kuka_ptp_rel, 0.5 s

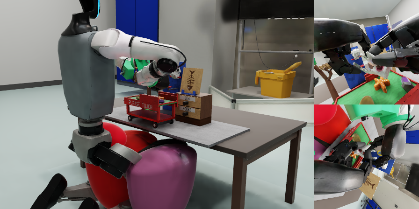R joints -56 -58 95 -33 58 -4 -72, 271 -8 211, 22 90 -37, 94 -10 33, 12, tips 6 77 129, 4 98 123, -42 41 60. L joints -81 51 -104 -20 0 34 38, 331 8 195, 50 -20 -84, -36 84 -42, 41, tips 2 -61 131, -2 -111 127, -42 -40 59. Camera -521 -933 352, 66 72 -20, 74 -67 0

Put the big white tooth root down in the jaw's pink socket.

R: PTP_REL {A1 0.32, A2 0.19, A3 0.15, A4 0.81, A5 -0.40, A6 -0.56, A7 0.38}
R: GRIP(0.0)
L: PTP_REL {A1 0.00, A2 0.00, A3 0.00, A4 0.00, A5 0.00, A6 0.18, A7 0.00}
L: GRIP(0.0)
